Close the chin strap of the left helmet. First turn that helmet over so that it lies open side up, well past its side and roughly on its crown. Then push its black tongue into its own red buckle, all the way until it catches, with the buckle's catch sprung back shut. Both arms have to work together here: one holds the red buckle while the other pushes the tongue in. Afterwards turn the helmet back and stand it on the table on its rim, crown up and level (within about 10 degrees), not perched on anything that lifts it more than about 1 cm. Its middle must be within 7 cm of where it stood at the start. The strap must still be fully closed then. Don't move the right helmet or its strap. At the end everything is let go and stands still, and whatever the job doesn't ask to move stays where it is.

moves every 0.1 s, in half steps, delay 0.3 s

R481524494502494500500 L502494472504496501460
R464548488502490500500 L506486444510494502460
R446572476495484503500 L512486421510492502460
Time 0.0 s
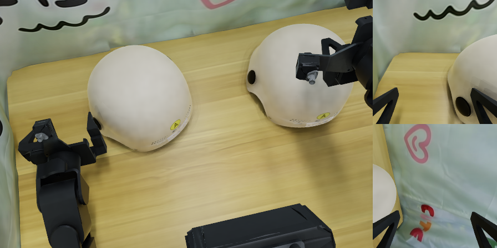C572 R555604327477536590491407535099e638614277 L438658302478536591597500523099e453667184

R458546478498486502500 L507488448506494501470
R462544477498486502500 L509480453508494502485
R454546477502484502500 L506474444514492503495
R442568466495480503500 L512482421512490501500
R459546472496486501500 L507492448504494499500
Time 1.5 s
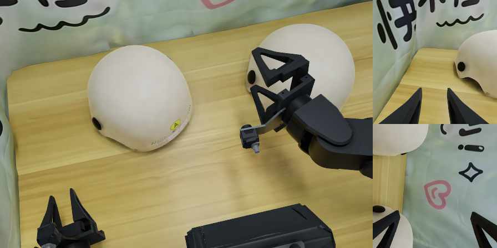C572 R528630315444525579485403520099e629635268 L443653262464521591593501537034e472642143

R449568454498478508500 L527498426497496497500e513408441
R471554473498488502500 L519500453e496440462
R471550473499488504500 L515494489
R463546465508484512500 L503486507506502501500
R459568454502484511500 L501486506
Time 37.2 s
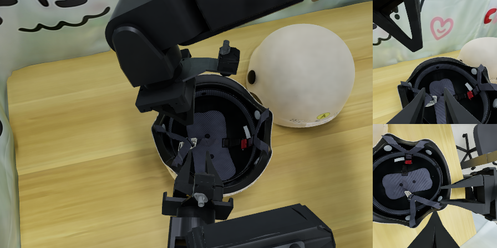C572 R501621288536584459490460409000e550538311 L505633279506527596600506492025e464669188

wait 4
R500500500500500500526 L493492496509494488494
R500500500500500500526 L483482492518488475494
R518522510509498498519 L487492487512490476500
R536544520515498495500e497494497 L491502484506492481500
R551552518516498491500e498498500 L490500488508494483500
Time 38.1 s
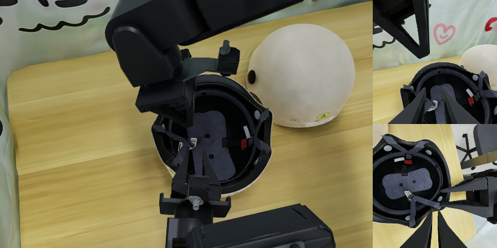C572 R501621288536584459490460409015e550538311 L503629280503520598600500497021e464669187

R556550517519494490500 L492504488508494481500
R552548514518494492500 L492504488508494481500
R553548512516496491500 L497506487504494482500
R552552507514496493500e518536520 L495508487505494479500
R549558503514496493500e521550527 L494508488506494475500e488498499
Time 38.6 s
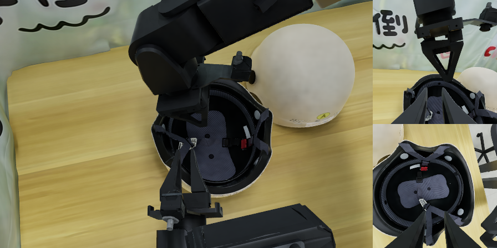C572 R508632294539588473491474404025e549539311 L499625278497506600598480504019e464668183

R540554488503500495500 L498508489504498482500e485500503
R531554482505496495500 L502506492505500479500
R529560490511496496500e498554520 L494502492507496471500
R522542482503496495500e509554523 L495500493506498483500
R516544465495496497500 L495500493505498485500
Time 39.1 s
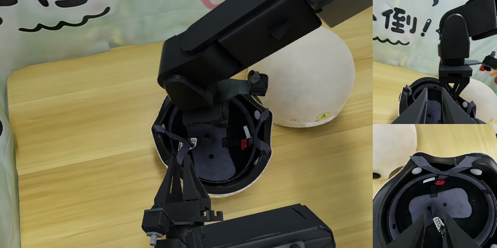C572 R518645298544589486491489401025e551547315 L497625276493501600591459507019e464668182

R509538479504498501500 L491500494506496481500
R509524488e502530509 L495498495503498488500e485504519
R513526480e508540512 L491496496503498488500
R504518480496496499500 L495494497506500493500
R505518485500498500500 L493500494502500490500
